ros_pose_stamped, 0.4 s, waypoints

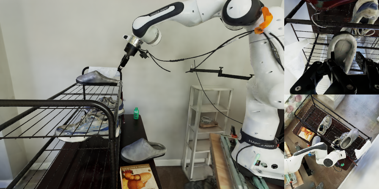R 740 -103 421, 49 14 -86, -47 87 -12, 49. Camera 288 682 510, 33 -90 -27, -93 -36 5
pose: {position: {x: 0.7396, y: -0.1026, z: 0.4209}, orientation: {x: -0.250, y: 0.932, z: 0.003, w: 0.261}}
gripper: {position: 0.0492}

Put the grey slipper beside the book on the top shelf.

pose: {position: {x: 0.5494, y: -0.0847, z: 0.4029}, orientation: {x: -0.302, y: 0.928, z: 0.070, w: 0.208}}
gripper: {position: 0.0488}
